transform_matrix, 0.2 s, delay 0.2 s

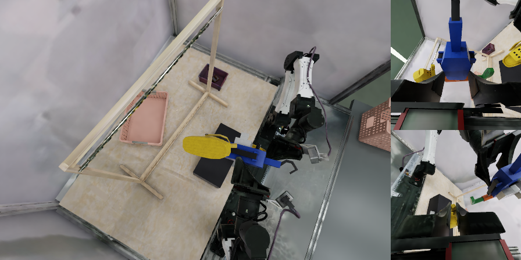R 18 -20 282, 17 98 -5, 58 -6 82, 14. L 120 72 420, 27 -96 10, -27 -17 -95, 62. Camera 206 209 1007, 14 -27 -95, -89 -46 0
right matrix: -0.799 0.576 0.170 0.018 0.168 -0.057 0.984 -0.020 0.577 0.815 -0.051 0.282; gripper: 0.014
left matrix: -0.923 -0.274 0.269 0.120 -0.228 -0.173 -0.958 0.072 0.309 -0.946 0.098 0.420; gripper: 0.062

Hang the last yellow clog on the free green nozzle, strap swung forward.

right matrix: -0.701 0.663 0.263 0.016 0.035 -0.336 0.941 0.012 0.713 0.668 0.213 0.354; gripper: 0.000
left matrix: -0.942 -0.250 0.223 0.115 -0.187 -0.162 -0.969 0.061 0.279 -0.955 0.105 0.414; gripper: 0.022
